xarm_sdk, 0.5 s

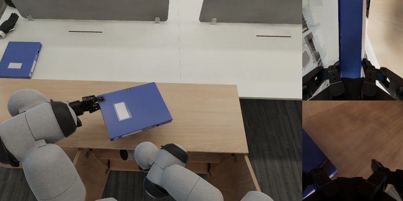R 468 47 66, 44 -48 -75, -64 -76 11, 85. L 524 297 571, 35 -94 0, 0 0 -100, 40. Camera 51 40 1504, 46 2 -89, 3 -100 0
right.set_servo_cartesian([468.5, 47.3, 65.8, 171.6, -40.3, -34.6])
right.set_gripper_position(850)
left.set_servo_cartesian([523.9, 297.5, 570.8, -90.1, -0.2, -159.6])
left.set_gripper_position(401)

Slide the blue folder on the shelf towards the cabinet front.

right.set_servo_cartesian([470.9, 47.0, 68.8, 171.6, -40.5, -34.2])
left.set_servo_cartesian([523.8, 297.4, 570.9, -90.2, -0.1, -159.6])
left.set_gripper_position(1)
